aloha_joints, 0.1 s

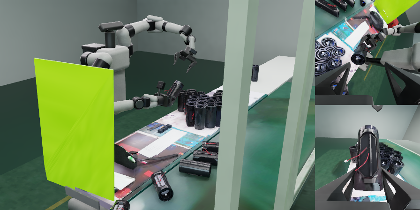R joints -6 41 -51 -131 14 8 -25, 312 149 185, 14 98 -11, 99 -13 6, 63. L joints -91 86 -77 -105 61 47 -78, 321 253 353, -5 -70 -71, -70 -48 53, 89. Camera 1313 -1445 828, -53 77 -34, 82 57 0
[-1.594, 1.495, -1.337, -1.829, 1.061, 0.823, -1.365, 0.99, -0.098, 0.718, -0.893, -2.282, 0.241, 0.133, -0.429, 0.70]

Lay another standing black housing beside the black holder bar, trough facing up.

[-1.594, 1.495, -1.337, -1.829, 1.061, 0.823, -1.365, 1.00, -0.217, 0.853, -0.991, -2.314, 0.199, 0.341, -0.450, 0.25]
